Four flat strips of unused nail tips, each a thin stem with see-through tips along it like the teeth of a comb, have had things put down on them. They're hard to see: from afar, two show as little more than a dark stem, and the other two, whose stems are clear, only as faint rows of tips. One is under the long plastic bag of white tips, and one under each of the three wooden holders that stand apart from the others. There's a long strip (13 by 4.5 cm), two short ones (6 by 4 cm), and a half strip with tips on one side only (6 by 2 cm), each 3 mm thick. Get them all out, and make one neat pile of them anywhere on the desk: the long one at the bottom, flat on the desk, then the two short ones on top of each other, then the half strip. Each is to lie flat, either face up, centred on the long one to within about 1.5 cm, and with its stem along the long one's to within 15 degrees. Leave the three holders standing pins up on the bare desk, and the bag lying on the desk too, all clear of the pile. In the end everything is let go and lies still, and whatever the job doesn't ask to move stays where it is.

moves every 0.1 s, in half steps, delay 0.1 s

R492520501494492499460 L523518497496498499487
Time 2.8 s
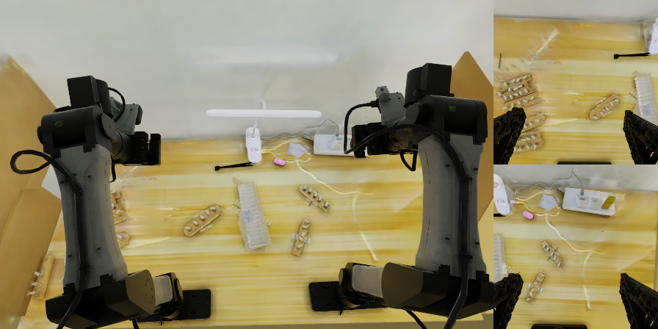C557 R572632348498588547600498507094 L438633343499589546600500503094

R484540500490486499460 L547538495490496499487
R480558501486480498467 L566552491486496500493
R483542506490482499488 L544528492494492501500
R482538510494480497494 L536522491497486504500
R478542511494478497500 L540524492499484504500
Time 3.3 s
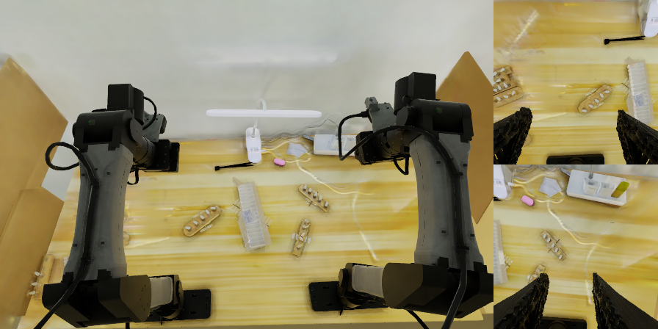C557 R570640347496592539599499513044 L448642343502593537600498500082

R473556508490472499500 L558538488493486503500
R478538509494478499500 L538524491498488502500
R480538511494478499500 L533526495498484502500
R476544511492476499500 L539532496496484501500
R471558508488472498500 L558546492492486503500
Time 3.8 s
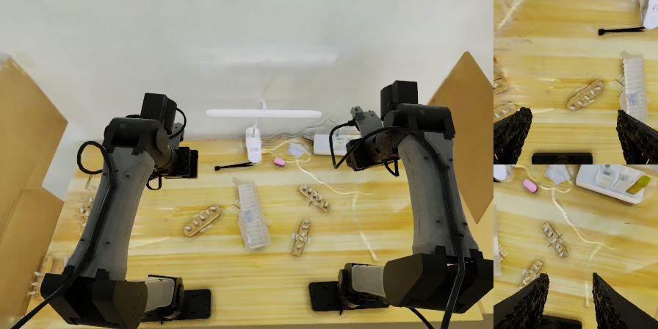C557 R567648347494594532597498524044 L458650341500595531600499503082

R477544509492478499500 L539532494494488501500
R477542509492478499500 L537538497492484503500
R477544509492478497500 L541542498492484503500
R473558506488474496500 L559556494487486504500
R481546503490480497500 L539542496490488503500
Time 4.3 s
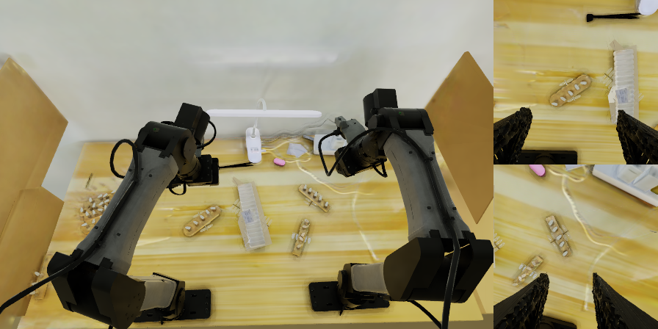C557 R563658348491597524593499537044 L469657339500597525600498505082

R483544504490480497500 L539540497492486503500
R481546505491478495500 L543542496492486503500
R477560503487474492500 L560554492488488502500
R478568501485472490500 L564564491485488504500
R480566501487474490500 L562562491486486502500
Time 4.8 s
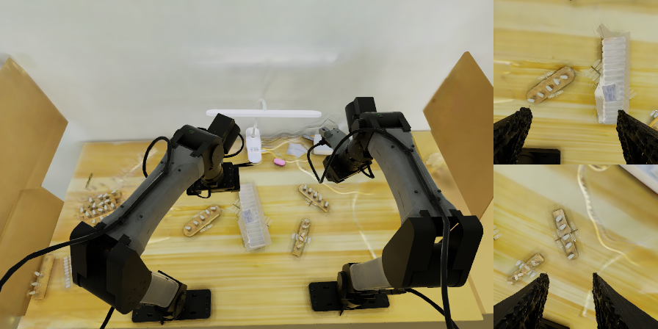C557 R558668348490598515588501548044 L481667338500598517600499508082

R481564503487474490500 L564560491486486502500
R488544502491480493500 L544540492490488501500
R490546501491480491500 L546542490488488498500
R490550499492478489500 L550544487486488498500
R486560496488476488500 L559552484484490500500
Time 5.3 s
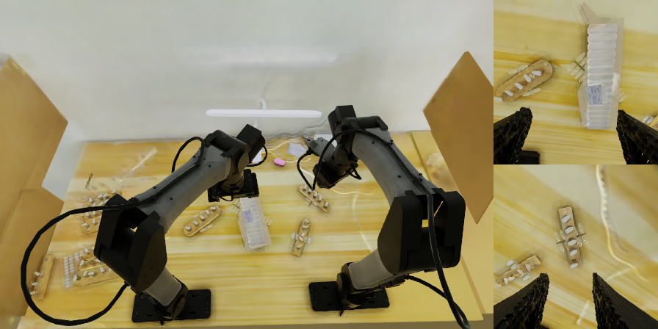C557 R555678348493599507581501559044 L492676337498599510599500513082

R490552497487480490500 L549544485486492500500
R496544497491484491500 L536538491490492499500
R501536496493486493500 L523532493492492497500
R501536494493486493500 L519534493492494499500
R501536492491488493500 L516538488490496501500
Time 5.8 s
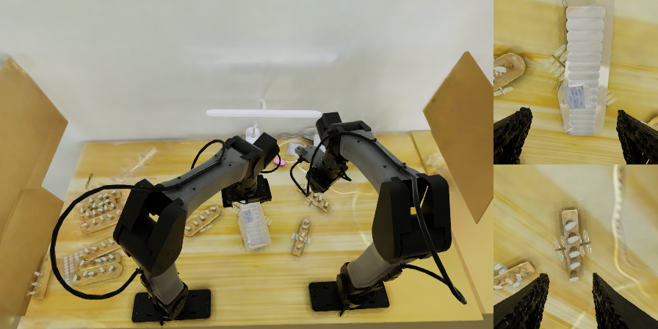C557 R553686349496600503575501566044 L500685337500600505599499516082

R501532492493488493500 L512536484490496503500
R501526492493490495500 L509530483490496503500
R501524490493490495500 L507528483492498503500
R501522490493492495500 L505526482492498503500
R502524488493492495500 L505528482490498503500
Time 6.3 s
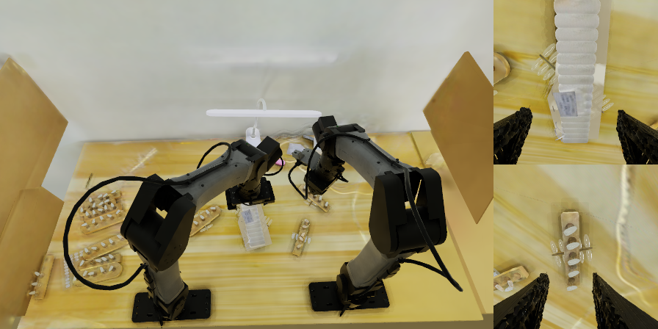C557 R552690350498600502572500569044 L502689337501600503598498517082

R502522488493492495500 L505526482489498505500
R502518486493492495500 L503522482491498505500
R502514488493494495500 L499516482491498505500
R504512486493494495500 L499510482493498505500
R504512486492496497500 L496510483493498505500
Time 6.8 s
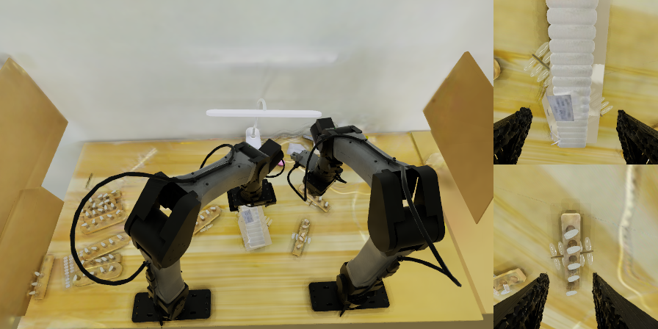C557 R552692350499600501571500570044 L503692337502600502598498518082

R504510486492496497500 L496510483493498505500
R504510486492496497500 L494510483491498505500
R504510486492496497500 L494510483493500505500
R504506488494496497500 L494508485493500505500
R501502490 L494504487495500503500
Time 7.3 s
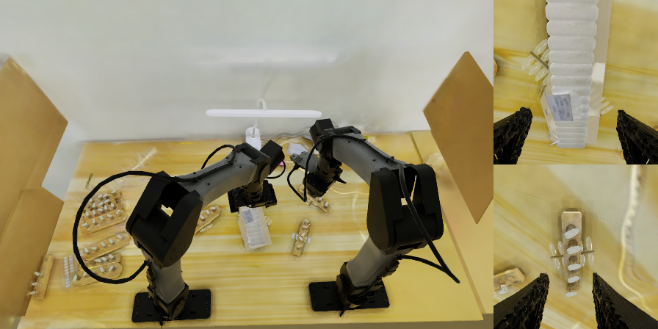C557 R552693349500600500570500571044 L504693336501600501598499518082

R501500492 L493500491
R501500492 L493500493
R501500492 L495498495
R501498494 L496498497
R501498496
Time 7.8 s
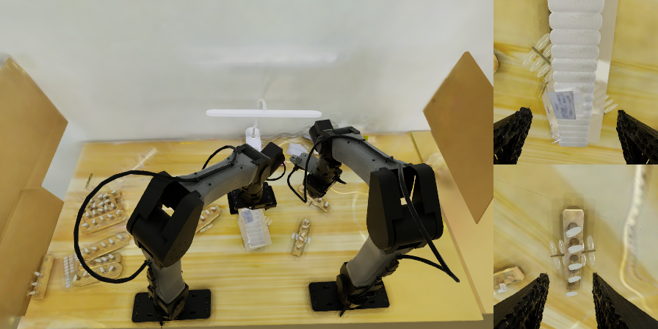C557 R553693349500600499569500572044 L503693335500600500598500518082

hold
hold
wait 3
R499516504 L499514504
R501530506 L499528506500498500500
R501540506 L501536510
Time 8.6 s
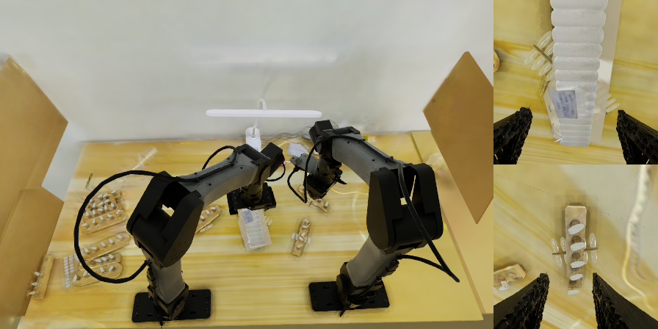C557 R553694348501600497569501572044 L502694334499600498598502518082

R502540512 L508536517
R501532520506502501500 L511532522505498495500
R501526524510502501500 L511526522507496495500
R499524522510502501500 L511524522507498495500
R500524516508502501500 L509524520505498495500
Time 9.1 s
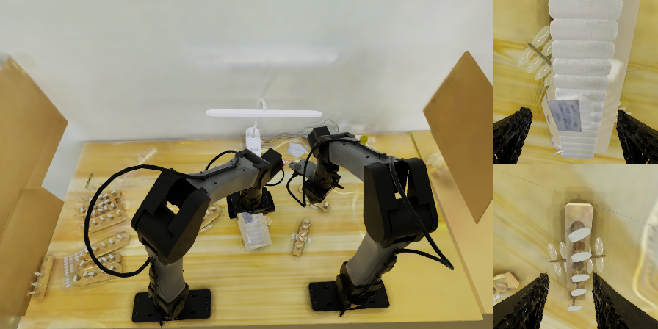C557 R553700347501600495569503572044 L502699334498600497598503518082

R500524516508502501500 L507526519505498495500
R499524518506502501500 L508524517505498497500
R500518516506502503500 L507518519505498497500
R499512518506502503500 L507512519507498497500
R500506516508502503500 L506508517507498497500
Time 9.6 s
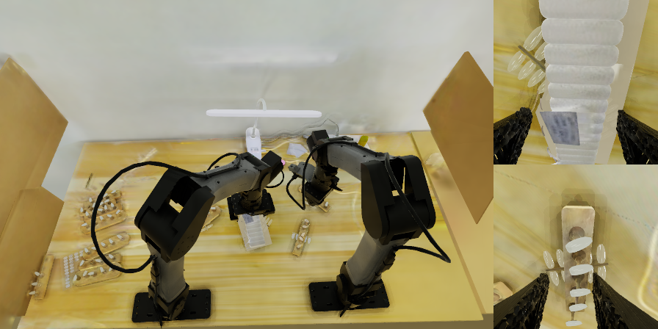C557 R553703347501600495569503572044 L502702334498600496598503518082

R498506514508500501500 L506506517507498497500
R498506514506500501500 L506506517505498497500
R498504514506502503500 L506506517505498497500
R500502512 L504504515
R499502508 L503504510
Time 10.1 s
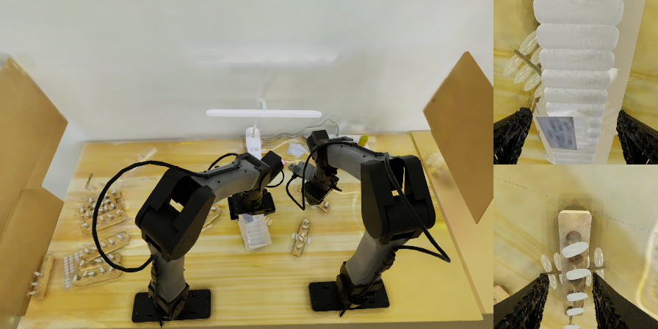C557 R553703348501600497569502572044 L503703335499600498598502519082

R501502504 L501502506
hold
hold
hold
hold
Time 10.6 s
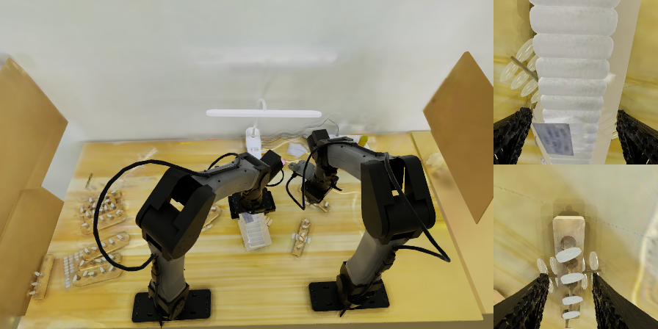C557 R553704349501600498569501572044 L503703336500600499598500519082

hold
hold
R498500498500500500466 L498500500500500500460
R498500498500500500466 L498500500500500500460
R498500500500500500482 L500500500500500500479
R498500500500500500490 L500500498500500500489
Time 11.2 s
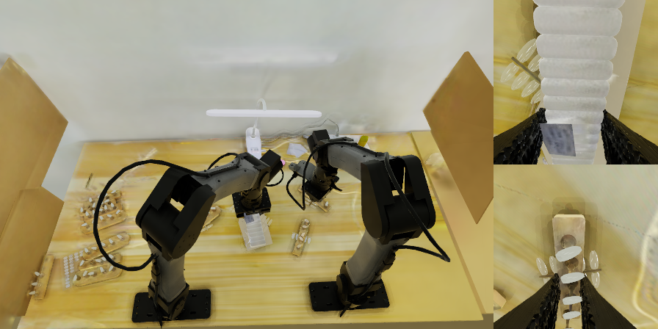C557 R553704349501600498570501572021 L503703336500600499598500519052

R498500500500500500490 L500500498500500500490
R498500500500500500490 L500500500500500500490
R498492500 L500470500
R498482500 L498440500
R500482500 L498436500
R504474503 L474430510502510498490
R507464505 L447432517504518499490
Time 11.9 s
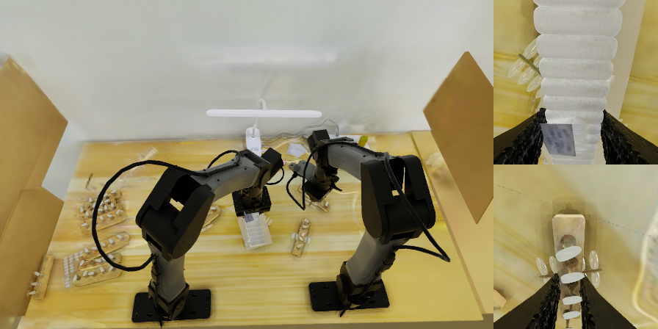C557 R553704349501600498570501572021 L503701336498600497598502519051

R509456509 L426428522505526497490
R519454521 L418438525505534497490
R524458530 L416452520502542498490
R532464531 L413466516502546500490
R523472522 L437474505500540500490
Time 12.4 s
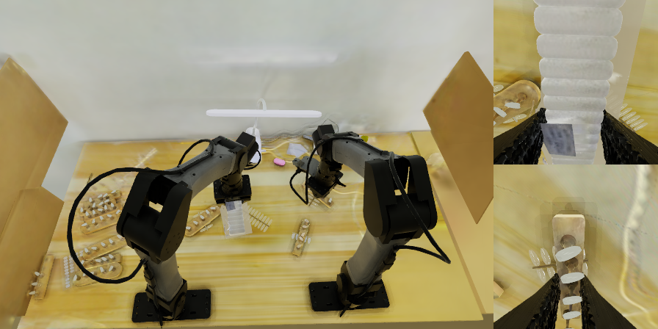C557 R556700351501600498571501571021 L488694342500600499599500511051

R523480520 L437476503502540500490
R525486522498494500490 L432474508502542498490
R531486527 L419474513502546498490
R525484524 L436474511504536499490
R523486523 L438474509504540499490
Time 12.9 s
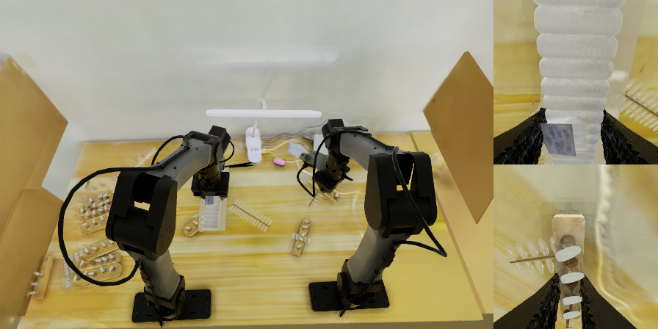C557 R561700355500600498571501571021 L473695346500600497600500494051

R523490523 L438474511504542499490
R528494528 L423474515504546499490
R523494523 L437472513504536499490
R515496520 L441476516504540499490
R509498520 L440478522504542499490
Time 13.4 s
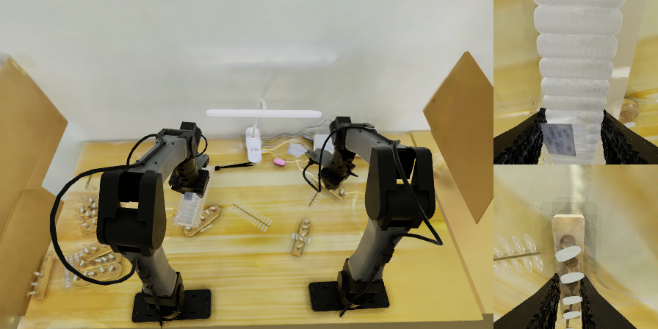C557 R566701358500600497571502571021 L459695349500600497598499478051

R511500522 L429480528504544499490
R511498524 L439482528504536501490
R508496525506498499490 L461502521502534500490
R504494527508498499490 L480516515502532500490
R504494527508498499490 L484524516504528501490
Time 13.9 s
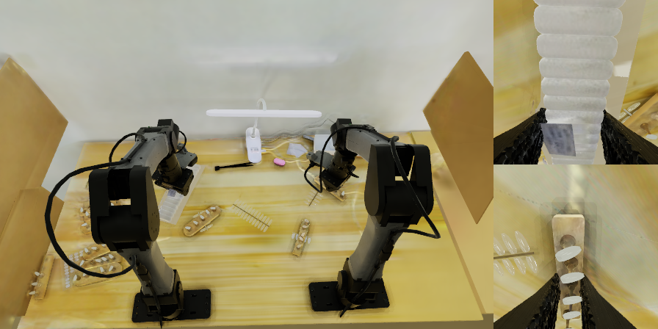C557 R567703357500600495570504571021 L447695351501600498593498462051

R505494525508498499490 L483524518504522501490
R503496523506498499490 L484524514504518501490
R503496521506498499490 L486520512504516501490
R503494519506498499490 L492512511504512501490
R503494519506498499490 L495510509504510501490
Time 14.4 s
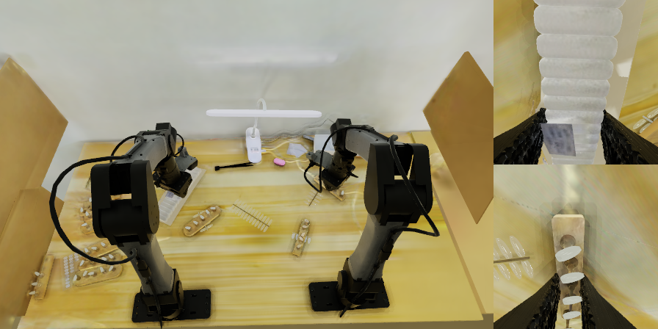C557 R567704359500600496570503571021 L445700352501600498589498454051

R504496517 L497512508504508501490
R504498515 L497516506502508500490
R504500513 L497518506502506500490
R503500510 L499514508502506500490
R503500510 L499506506504506501490
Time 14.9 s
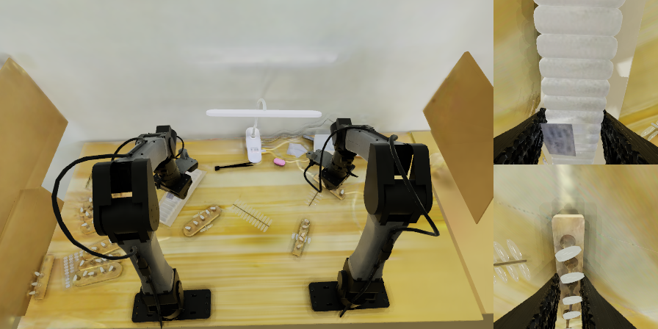C557 R567704360500600497570502571021 L444703353501600498588498453051

R503498508 L499500506504506501490
R503498507 L499498506502506500490
R503498508 L499496506502506500490
R503498508 L499496506502506500490
R503498507 L497496506502506500490
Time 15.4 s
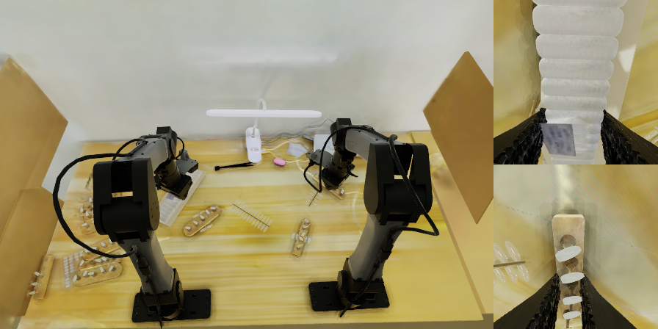C557 R567705360500600497570502572021 L444704353501600498588498453051

R503498507 L499496506
R503498507 L499496506
R503498507 L499496506
R503498507 L499496506
R501498506 L499496506
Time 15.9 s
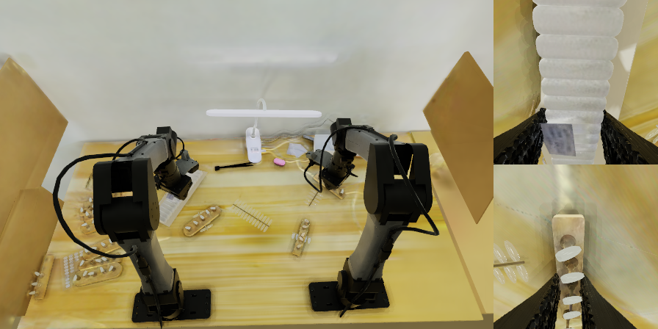C557 R567705360500600498569501572021 L444704353501600498587498450051

R501498504 L499496506
L499496506
L499496506
L499498504
hold
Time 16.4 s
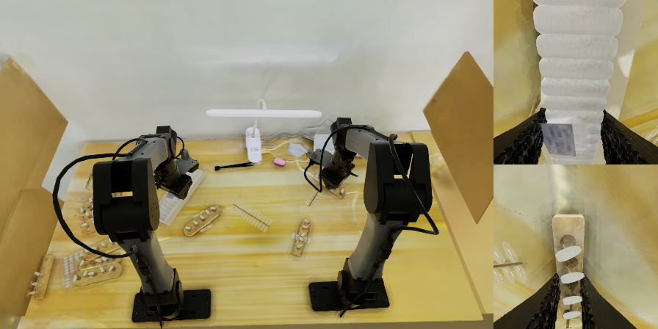C557 R567705360500600498569501572021 L444704353501600499587498450051

hold
hold
R500478500500500500540 L500470500500498500518
R500458500500500500540 L500442500500498500518
R490442488498498500540 L520434477500508500513
R478436469496494499522 L539438443498518500500
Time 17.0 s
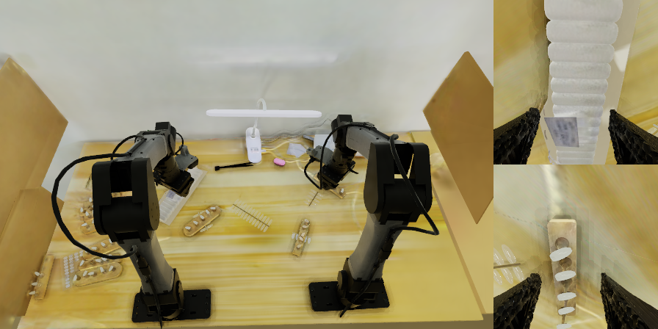C557 R567702363500600500569500572063 L444700356501600501587500450067

R468434453494492501515 L552446419494524499500
R458442443496490499505 L566466404492532501500
R449456436496488499500 L569488401490534501500
R447474430496488499500 L565502402488532500500
R462488430492494501500 L546502422490524501500
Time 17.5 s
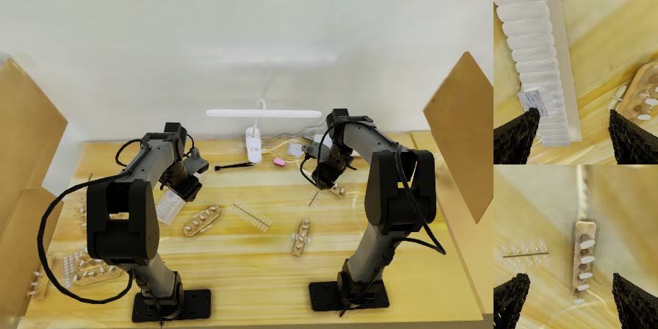C557 R561694360500600502564499577081 L454692346501600503578501438068

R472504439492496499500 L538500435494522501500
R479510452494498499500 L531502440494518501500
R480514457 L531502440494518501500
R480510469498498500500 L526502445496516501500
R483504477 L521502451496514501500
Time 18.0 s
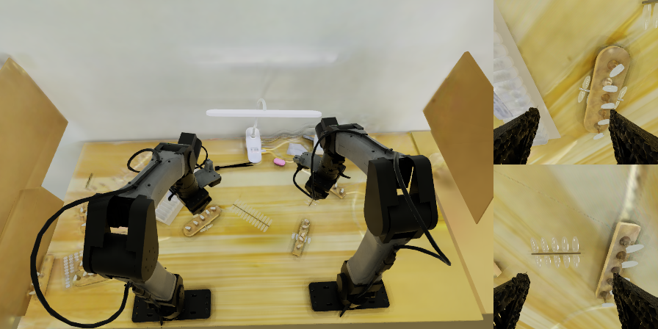C557 R556696352501600497560502580081 L461693338501600501570500429068

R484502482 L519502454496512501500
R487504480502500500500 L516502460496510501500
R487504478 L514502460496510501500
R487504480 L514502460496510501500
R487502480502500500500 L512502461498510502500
